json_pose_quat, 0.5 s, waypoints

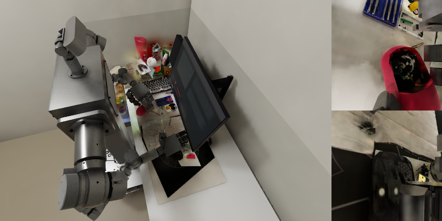R 347 -132 37, 11 54 -83, -94 33 9, 84, tips -60 -46 148, -84 -142 146, -59 -159 143, -6 -90 64. L 223 139 72, -7 -5 -100, 74 -67 -1, 48, tips -57 82 129, -68 144 127, -40 155 127, -11 105 32. Camera 181 -537 973, 16 55 -82, 96 -28 0
{"right": {"position": [0.347, -0.132, 0.037], "rotation": [0.208, -0.544, 0.789, 0.199], "gripper": 0.084, "thumb": [-0.060, -0.046, 0.148], "index": [-0.084, -0.142, 0.146], "middle": [-0.059, -0.159, 0.143], "ring": [-0.006, -0.090, 0.064]}, "left": {"position": [0.223, 0.139, 0.072], "rotation": [0.011, 0.914, 0.403, -0.041], "gripper": 0.048, "thumb": [-0.057, 0.082, 0.129], "index": [-0.068, 0.144, 0.127], "middle": [-0.040, 0.155, 0.127], "ring": [-0.011, 0.105, 0.032]}}

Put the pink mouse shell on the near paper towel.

{"right": {"position": [0.347, -0.122, 0.036], "rotation": [0.203, -0.545, 0.788, 0.201], "gripper": 0.087, "middle": [-0.059, -0.160, 0.143]}, "left": {"gripper": 0.047}}
